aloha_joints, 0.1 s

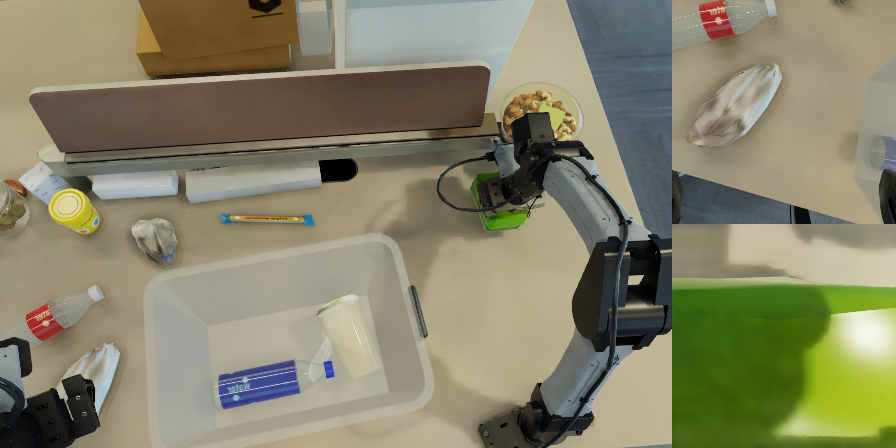R joints -17 114 87 -54 -2 -8, 396 -423 64, 17 -1 -99, -15 -99 -2, 71. L joints 13 76 98 -85 5 12, 269 358 302, 46 1 -89, 1 -100 -1, 98. Camera 112 30 951, 37 -14 -92, -35 -94 0
[0.229, 1.334, 1.711, -1.479, 0.086, 0.205, 1.00, -0.299, 1.982, 1.526, -0.948, -0.044, -0.137, 0.72]

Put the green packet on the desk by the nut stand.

[0.229, 1.334, 1.711, -1.479, 0.086, 0.205, 1.00, -0.304, 1.964, 1.447, -0.874, -0.066, -0.186, 0.71]
